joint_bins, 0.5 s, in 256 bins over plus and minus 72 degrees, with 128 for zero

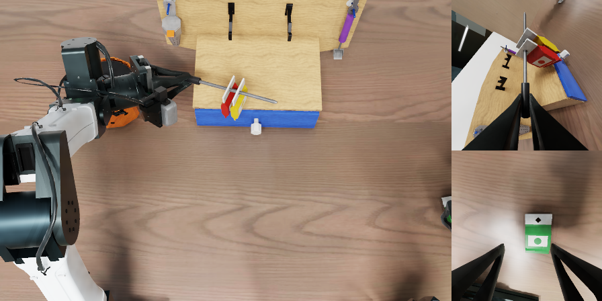R joints -40 87 45 -44 -11 -50, 206 -382 51, 18 11 -98, 18 -98 -7, 70. L joints 3 113 61 11 68 101, 435 126 149, 35 -90 -24, -52 3 -85, 13. Camera 11 34 915, 35 2 -94, 1 -100 -2

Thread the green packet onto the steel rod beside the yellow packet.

129 130 127 132 128 127 195 128 128 128 128 128 128 0
